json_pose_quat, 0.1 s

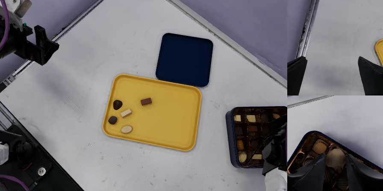R 607 -246 77, 76 -23 -60, -29 -96 0, 32. L 293 421 223, 84 17 -51, 20 -98 0, 86. Camera 247 -6 762, 19 20 -96, 68 -73 -2
{"right": {"position": [0.607, -0.246, 0.077], "rotation": [0.066, 0.886, -0.128, 0.441], "gripper": 0.032}, "left": {"position": [0.293, 0.421, 0.223], "rotation": [0.050, -0.865, -0.090, -0.490], "gripper": 0.086}}

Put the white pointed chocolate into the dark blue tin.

{"right": {"position": [0.607, -0.245, 0.070], "rotation": [0.067, 0.887, -0.125, 0.440], "gripper": 0.028}}
